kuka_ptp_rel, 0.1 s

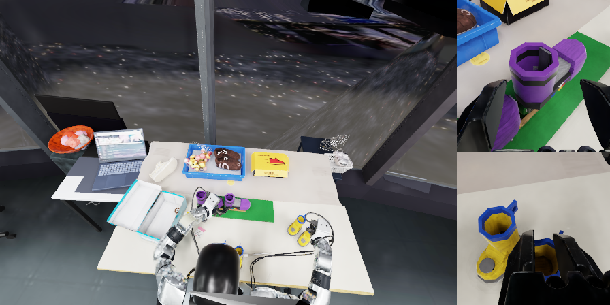R joints -13 -63 -24 8 51 52 11, 335 -400 118, 83 -14 -54, -16 -99 1, 18. L joints -49 39 -25 -3 -48 41 -12, 398 28 124, 66 -65 -36, -70 -71 0, 63. Camera -85 -15 1019, 67 5 -74, 11 -99 3

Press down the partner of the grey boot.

R: PTP_REL {A1 -3.51, A2 1.85, A3 2.83, A4 0.53, A5 -0.54, A6 0.50, A7 -2.55}
R: GRIP(18.0)
L: PTP_REL {A1 3.91, A2 1.86, A3 1.74, A4 -5.92, A5 -2.78, A6 3.16, A7 3.47}
L: GRIP(53.7)
